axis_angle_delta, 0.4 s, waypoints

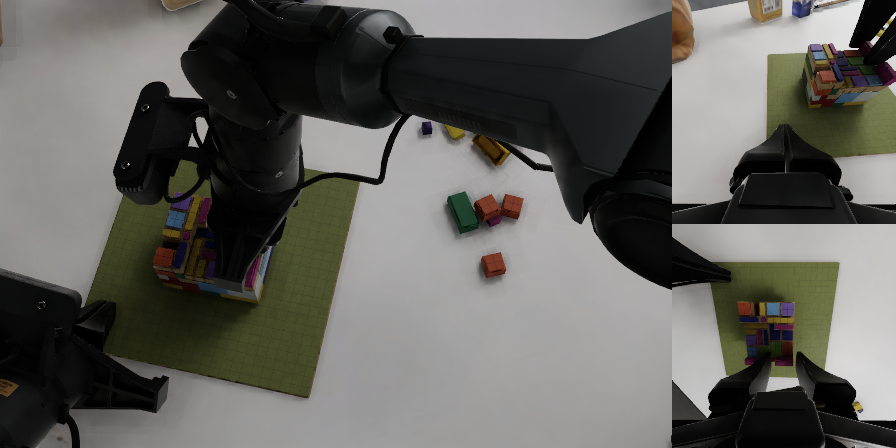R 298 -5 56, 1 8 -100, 88 -47 -3, 32. L 271 133 13, 62 -40 -68, -54 -84 0, 0. Camera 8 -3 688, 39 -9 -92, -27 -96 -2

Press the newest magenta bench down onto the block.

right position: 0.1 0.0 1.5; rotation: -0.10 -0.89 -0.44 0.4; gripper: 3.2
left position: -0.3 0.2 -0.5; rotation: 0.47 0.88 0.07 1.8
